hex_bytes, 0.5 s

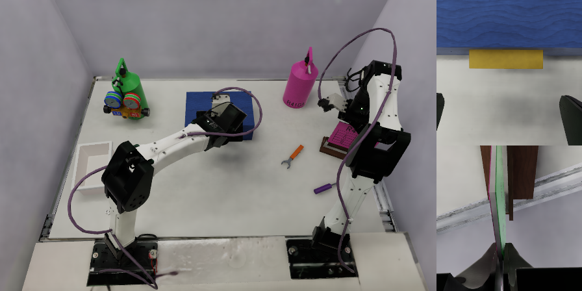R 484 779 541, 4 100 -3, 40 1 92, 3. L 8 811 552, -1 67 74, 100 0 2, 92. Camera 939, 0 85 52, 100 0 0

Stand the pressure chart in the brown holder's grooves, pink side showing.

81785A87D7D180280AFFF800800800800800800002
